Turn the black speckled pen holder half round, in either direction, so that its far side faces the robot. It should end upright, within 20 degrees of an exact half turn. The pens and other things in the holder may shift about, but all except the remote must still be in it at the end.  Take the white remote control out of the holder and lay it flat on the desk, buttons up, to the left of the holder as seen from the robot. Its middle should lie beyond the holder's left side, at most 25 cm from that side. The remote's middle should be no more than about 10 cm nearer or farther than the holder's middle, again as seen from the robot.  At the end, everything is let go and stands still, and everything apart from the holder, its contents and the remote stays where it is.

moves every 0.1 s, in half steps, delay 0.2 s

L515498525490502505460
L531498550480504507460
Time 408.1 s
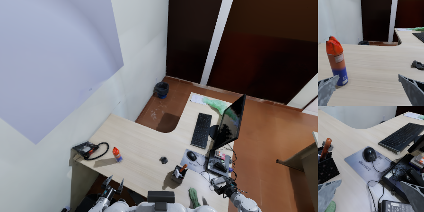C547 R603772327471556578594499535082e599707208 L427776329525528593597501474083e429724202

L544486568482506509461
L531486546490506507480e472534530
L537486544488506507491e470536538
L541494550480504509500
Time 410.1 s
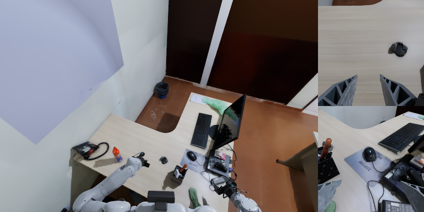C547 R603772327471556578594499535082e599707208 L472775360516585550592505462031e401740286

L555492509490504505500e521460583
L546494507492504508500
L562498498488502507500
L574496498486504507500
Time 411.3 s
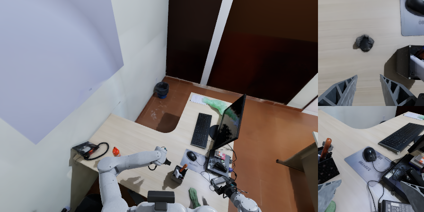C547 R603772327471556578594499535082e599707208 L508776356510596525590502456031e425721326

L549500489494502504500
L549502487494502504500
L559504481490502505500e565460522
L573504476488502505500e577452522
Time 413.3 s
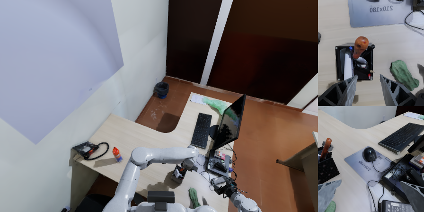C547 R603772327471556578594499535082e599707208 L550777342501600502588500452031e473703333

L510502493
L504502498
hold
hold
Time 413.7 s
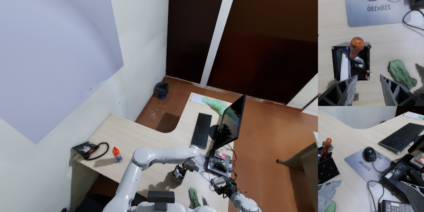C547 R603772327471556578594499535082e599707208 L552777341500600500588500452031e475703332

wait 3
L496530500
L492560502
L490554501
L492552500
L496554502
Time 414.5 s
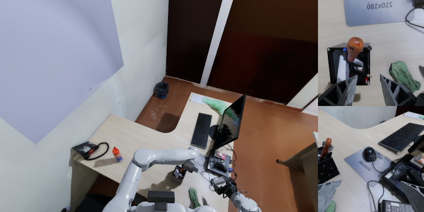C547 R603772327471556578594499535082e599707208 L551784341500600500588500452031e475706332

L496556498
L500532498
L500524498e500524496
L502526500e500524494
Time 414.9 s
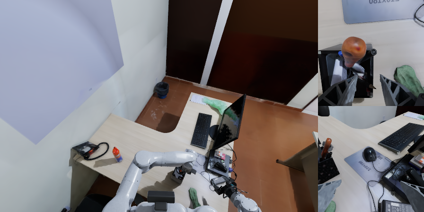C547 R603772327471556578594499535082e599707208 L550794342500600500588500452031e475712331

L502528496
L500522500
L500516500
L502514500
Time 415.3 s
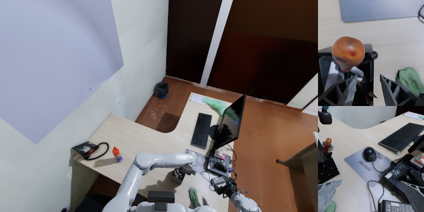C547 R603772327471556578594499535082e599707208 L550799342500600500588500452031e476715330

L502512498
L500512498
L500512500
L502512502
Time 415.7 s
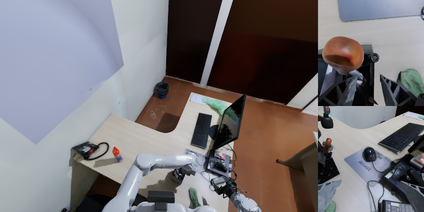C547 R603772327471556578594499535082e599707208 L550801342500600499588500452031e476717329

L502508500
hold
hold
hold
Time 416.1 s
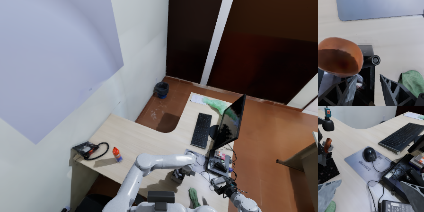C547 R603772327471556578594499535082e599707208 L550803342500600499588500452031e476717329

L502500500502502500470
L500500500502502500470
L502500498500502498483
hold
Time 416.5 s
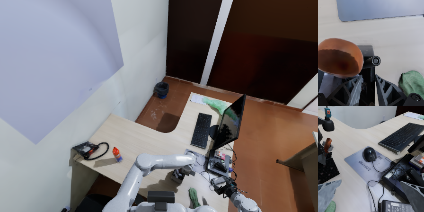C547 R603772327471556578594499535082e599707208 L551803342500600500587500452010e476717329

hold
hold
L498492500500506500498
L496484498500512500498
L496482494500524500498
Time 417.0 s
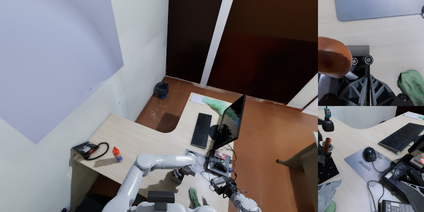C547 R603772327471556578594499535082e599707208 L551803341500600500587500450003e476717329

L495482490502536500498
L493488488502540500498
L491494488502540500498
L489496491502540500498
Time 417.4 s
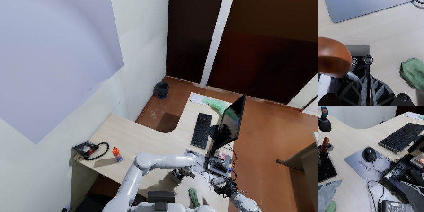C547 R603772327471556578594499535082e599707208 L549801339500600499575500434003e475716330

L489496489500540500498
L489496489500540498498
L489496487500538498498e503438510
L483494489502540500498
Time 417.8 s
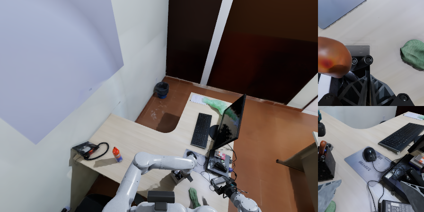C547 R603772327471556578594499535082e599707208 L547801336500600499550499413003e474712331

L480492501508542504498
L480494497504540502498e518430497
L484496495504542502498
L482496497504542502498
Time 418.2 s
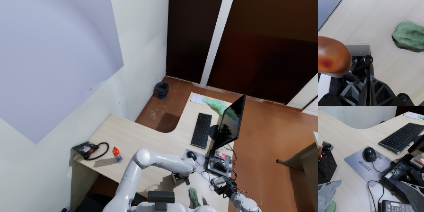C547 R603772327471556578594499535082e599707208 L545801333501600498527498404003e475702332

L483496491502540500498e504466498
L483496491500538500498e510458493
L482494497502540502498
L482496499504540502498
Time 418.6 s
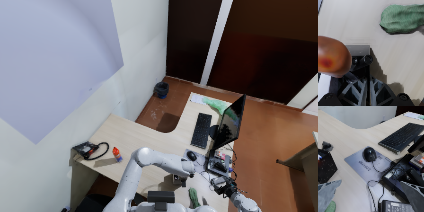C547 R603772327471556578594499535082e599707208 L542801330501600499498499400003e476695332

L484496497502540500498
L484496497502540500498e515458487
L482496501502540502498e515462487
L482496503502542502498
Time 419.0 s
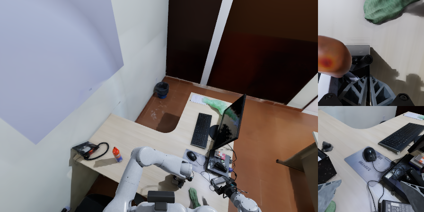C547 R603772327471556578594499535082e599707208 L539801329501600499469499405003e478688330

L484496503502540500498
L484496503502540500498
L484496505502540502498e490496503
L486496507502540502498e484502507
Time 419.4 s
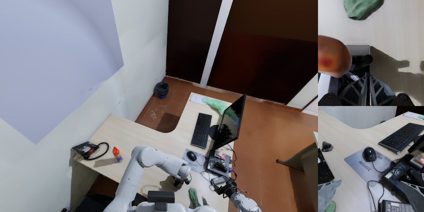C547 R603772327471556578594499535082e599707208 L536801329501600499443500418003e480682328

L492498500500538498498
L490498501500538498498
L486496509500538500498
L489496513502540502498e486502505
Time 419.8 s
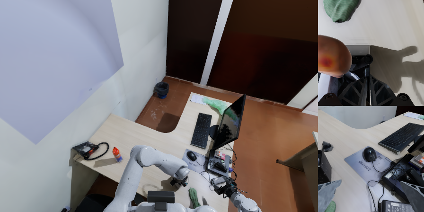C547 R603772327471556578594499535082e599707208 L533801329501600499419500441003e478681329

L491496513502540502498e482508509
L496498506498538498498
L496498508500538498498
L493498516502538500498
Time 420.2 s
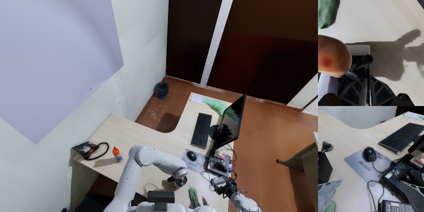C547 R603772327471556578594499535082e599707208 L531801331500600500407500464003e477681329

L495496518502540500498e484508507
L497496518502540500498e481514511
L501498514498536498498
L501500514500538500498
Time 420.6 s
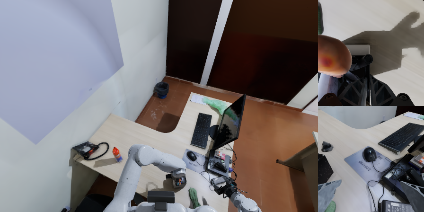C547 R603772327471556578594499535082e599707208 L530801334500600500400500496003e476681329

L501502520502536500498
L503500514502522500498e488516507
L503502512502514500498e483522511
L506508504498512498498
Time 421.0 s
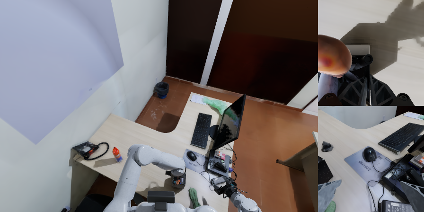C547 R603772327471556578594499535082e599707208 L529801336499600500402499519003e475682330

L504508506498516498498
L504504506500510498498
L502504504500506500498
L504506504500506500498e490518507
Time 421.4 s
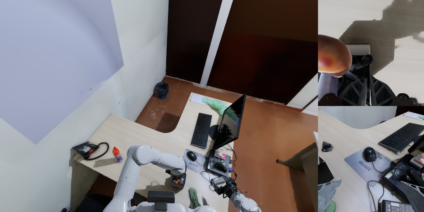C547 R603772327471556578594499535082e599707208 L530803337500600500404500528003e473685331

L502504504e488516507
hold
hold
hold
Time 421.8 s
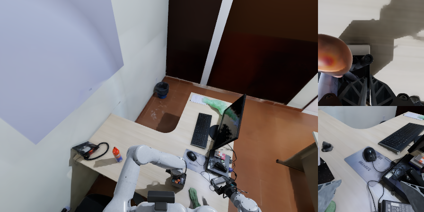C547 R603772327471556578594499535082e599707208 L530803338499600500405500531003e472687332

L500500498500500498538
L500498498500500498538
L500464498492494498528
L502430500486486497509
L501428514482478495500e450486507
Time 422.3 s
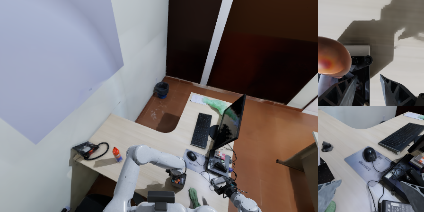C547 R603772327471556578594499535082e599707208 L530801336500600496405501530038e470686332

L497442516476474495500e450504509
L495468518472472494500
L493484520473472491500
L489492521474470493500
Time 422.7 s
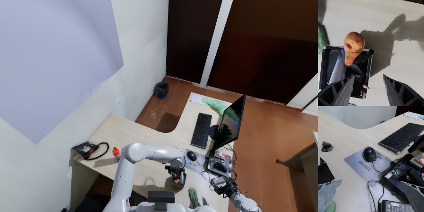C547 R603772327471556578594499535082e599707208 L529790339505598480401507513039e463686333

L489492521472472496500
L491492523472472494500
L493492522474472493500
L491492521474472495500
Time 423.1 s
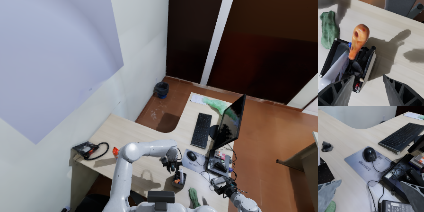C547 R603772327471556578594499535082e599707208 L528788342513593464401511494039e459690335

L493492518472472496500
L493494518472470494500e480544501
L493496518472470494500e482544501
L495498516472472494500
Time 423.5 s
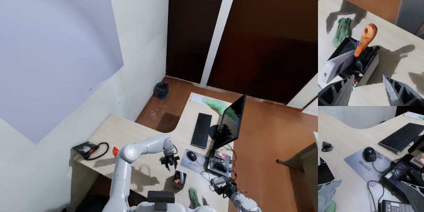C547 R603772327471556578594499535082e599707208 L526786345524583450405511472039e456697335

L495498514474472495500
L497500512472472496500
L497502510472472494500
L501504510472472494500
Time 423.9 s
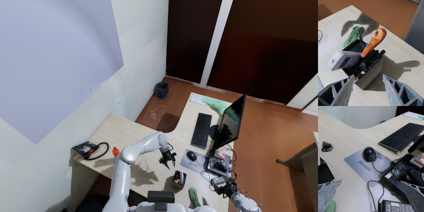C547 R603772327471556578594499535082e599707208 L525785347538571440413507452039e453706335

L500504508472472496500
L502506506472470496500
L502508502472472496500
L500510502472472496500
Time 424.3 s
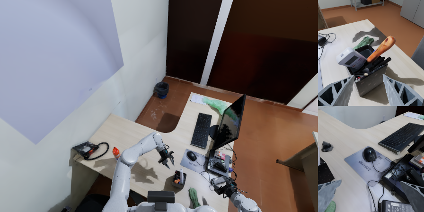C547 R603772327471556578594499535082e599707208 L526785349553556436424498435039e452714334

L504508502472472494500
L502510502472472494500
L502510500470472496500
L502510500470472496500
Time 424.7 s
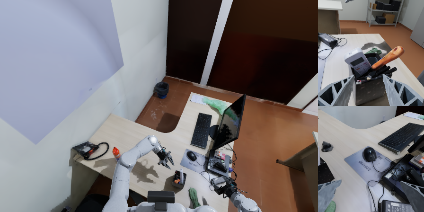C547 R603772327471556578594499535082e599707208 L527787349567541439438486423039e449721332

L504510502472472494500
L502510502472472494500
L502510500472472496500
L504508500472472496500
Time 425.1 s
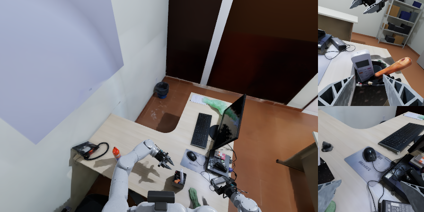C547 R603772327471556578594499535082e599707208 L528788350580526446453471416039e445728329

L504506500472474494500
L500504498482486497500
L498504498494496498500
L502498502
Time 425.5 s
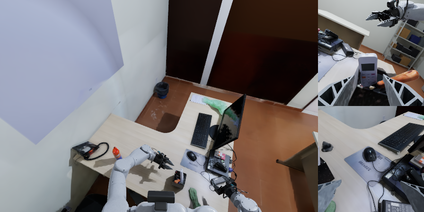C547 R603772327471556578594499535082e599707208 L528790350590514458467457416039e440733325

hold
L502496500
hold
hold
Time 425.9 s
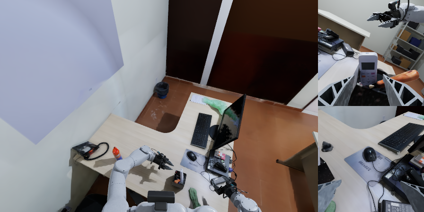C547 R603772327471556578594499535082e599707208 L528791350590513459468456416039e440734325

hold
hold
L528504492500500502533
L551508485502500502533
L557508475502504500521
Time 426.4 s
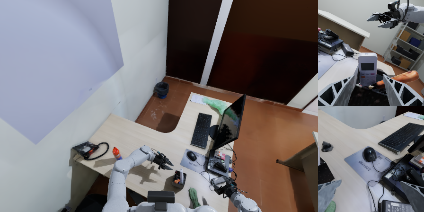C547 R603772327471556578594499535082e599707208 L529791350590513459469455416045e440734325

L531506482
L523508485
L525510487
L527508482
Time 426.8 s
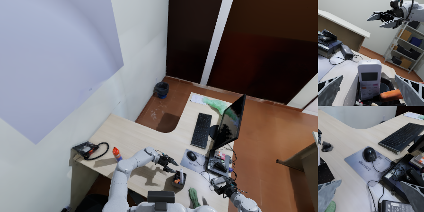C547 R603772327471556578594499535082e599707208 L537791347590513459468456416072e444734325

L523506483
L517506487
L513506487
L511508489
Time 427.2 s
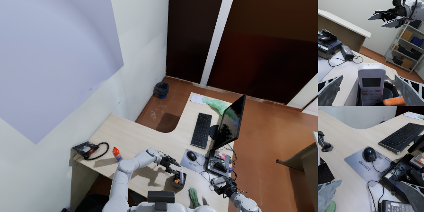C547 R603772327471556578594499535082e599707208 L542792346590514459468457416072e446735325

L511506489
L511506489
L511506489
L508506492
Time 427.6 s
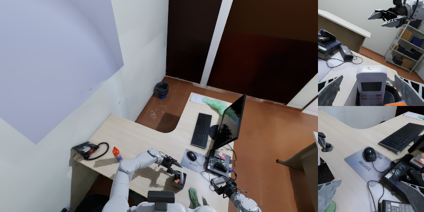C547 R603772327471556578594499535082e599707208 L544792345590513459468457416072e447736325

L504504494
L500504496
L500504496
L500504496
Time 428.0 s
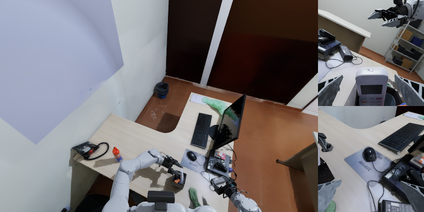C547 R603772327471556578594499535082e599707208 L546792344590513459468456416072e448736325

L500504494
L500504496
hold
hold
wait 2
